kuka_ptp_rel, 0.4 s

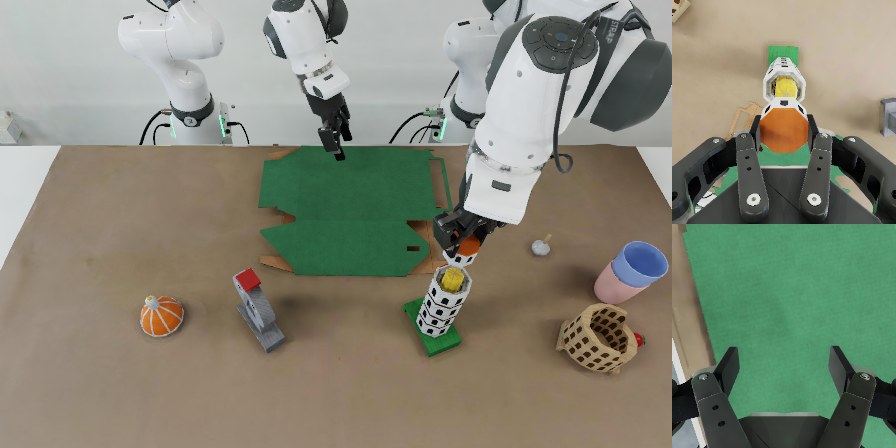R joints -1 -26 59 -148 46 151 -53, 283 19 116, 21 33 -92, 96 -26 12, 75. L joints 0 37 -41 -51 23 83 -51, 671 185 297, 1 -1 -100, 39 -92 2, 47. Camera 1045 -31 878, -58 3 -81, 2 100 2

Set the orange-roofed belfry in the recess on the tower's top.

R: PTP_REL {A1 -8.26, A2 -5.41, A3 14.02, A4 6.81, A5 -10.49, A6 -10.02, A7 5.33}
R: GRIP(74.8)
L: PTP_REL {A1 0.91, A2 -0.89, A3 -0.42, A4 -1.66, A5 -0.28, A6 0.83, A7 0.07}
L: GRIP(8.2)
